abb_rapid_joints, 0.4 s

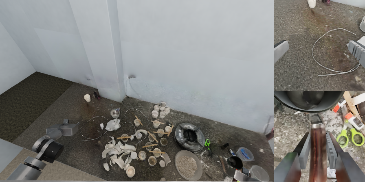R joints 134 -28 -47 98 -21 -51 -22, 232 -595 101, 39 -23 -89, -52 -86 0, 18. L joints -79 -90 105 -98 23 43 -25, 501 445 216, 74 4 -67, 3 -100 -2, 77. Torso joints 198. Base. Camera 81 -1 956, 71 0 -71, 0 -100 0
T_ROB_R: MoveAbsJ [133.6,-27.7,-46.6,97.5,-21.0,-50.5,-22.4], vmax, fine, tool0;
T_ROB_R: g_MoveTo 17.7;
T_ROB_L: MoveAbsJ [-78.7,-90.4,105.2,-98.5,22.9,42.7,-25.1], vmax, fine, tool0;
T_ROB_L: g_MoveTo 77.5;
Set_torso [198.0];
Set_base [0.0,0.0,0.0];

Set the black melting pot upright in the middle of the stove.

T_ROB_R: MoveAbsJ [135.6,-23.7,-46.3,103.7,-20.2,-52.3,-26.7], vmax, fine, tool0;
T_ROB_R: g_MoveTo 0.0;
